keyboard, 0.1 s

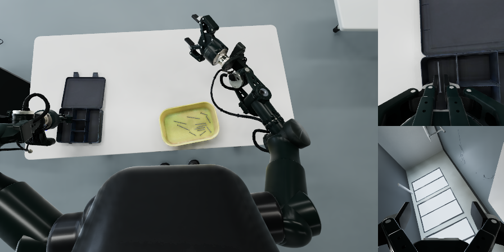R 1 668 464, -64 11 76, -29 88 -37, 88. L -546 888 185, -11 95 28, 99 13 -8, 12. Camera 935, 0 99 16, 100 0 0

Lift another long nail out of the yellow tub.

L> d13 r6 s1 e3 x1
